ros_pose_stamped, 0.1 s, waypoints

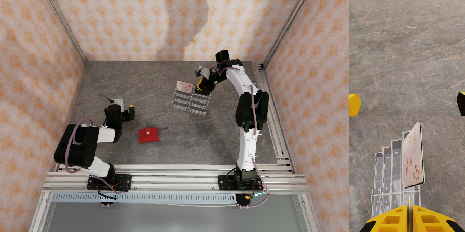R 469 -128 133, 14 64 -75, 95 -31 -9, 4. L 372 289 65, 88 9 -47, 8 -100 -3, 93. Camera -165 1 938, 49 0 -87, 1 -100 0
right_pose: {position: {x: 0.4694, y: -0.1275, z: 0.1332}, orientation: {x: -0.766, y: -0.538, z: -0.259, w: 0.238}}
right_gripper: {position: 0.0045}
left_pose: {position: {x: 0.3718, y: 0.2892, z: 0.0646}, orientation: {x: -0.858, y: -0.028, z: -0.512, w: 0.034}}
left_gripper: {position: 0.0930}

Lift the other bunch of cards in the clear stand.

right_pose: {position: {x: 0.4696, y: -0.1255, z: 0.1263}, orientation: {x: -0.766, y: -0.535, z: -0.262, w: 0.242}}
right_gripper: {position: 0.0000}
left_pose: {position: {x: 0.3719, y: 0.2893, z: 0.0649}, orientation: {x: -0.857, y: -0.029, z: -0.513, w: 0.035}}
